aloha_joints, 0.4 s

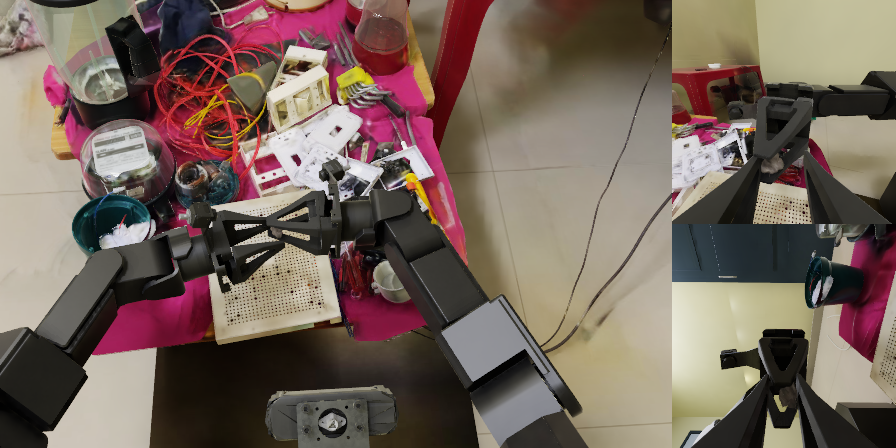R joints -39 6 32 -59 -115 -1 68, 512 58 187, -3 100 2, 1 2 -100, 25. L joints 40 -31 -48 69 42 -50 9, 497 62 187, 27 -96 1, -96 -27 0, 37. Camera -110 10 1094, 56 -3 -83, -6 -100 0
[0.700, -0.541, -0.831, 1.211, 0.730, -0.867, 0.156, 0.37, -0.679, 0.110, 0.558, -1.038, -2.001, -0.017, 1.192, 0.25]

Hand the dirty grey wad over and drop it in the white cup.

[0.604, -0.838, -0.754, 1.320, 0.926, -0.768, -0.004, 0.40, -0.708, 0.151, 0.583, -1.000, -1.944, 0.072, 1.277, 0.06]
